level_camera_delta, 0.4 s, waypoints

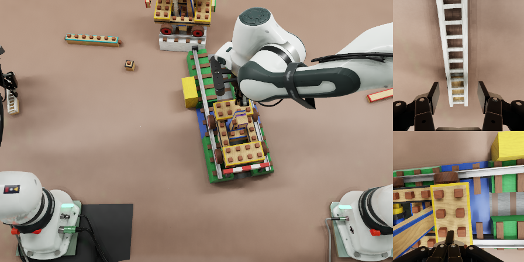R 133 862 426, 2 99 -12, -11 13 99, 0. L -735 990 517, 9 96 -28, 96 -1 28, 55. Camera 1035, -1 94 35, 100 1 0

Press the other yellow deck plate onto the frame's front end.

R488496508508594493500 L500500500500500500501
